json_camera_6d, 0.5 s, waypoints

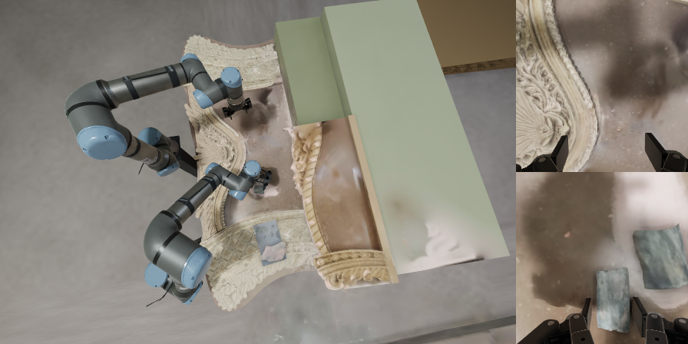R -25 38 1208, 0 19 98, -31 93 -18, 49. L -102 -301 1049, 0 18 98, 92 -38 7, 83. Camera 1191, 1 -19 -98
{"right": {"position": [-0.025, 0.038, 1.208], "rotation": [0.949, 0.309, -0.056, -0.314, 0.933, -0.177], "gripper": 0.049}, "left": {"position": [-0.102, -0.301, 1.049], "rotation": [-0.384, -0.908, 0.168, 0.924, -0.376, 0.074], "gripper": 0.083}}

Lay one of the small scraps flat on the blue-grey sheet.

{"right": {"position": [-0.025, 0.039, 1.206], "rotation": [0.949, 0.310, -0.054, -0.314, 0.933, -0.173], "gripper": 0.008}, "left": {"position": [-0.102, -0.301, 1.048], "rotation": [-0.384, -0.908, 0.168, 0.923, -0.377, 0.073], "gripper": 0.084}}
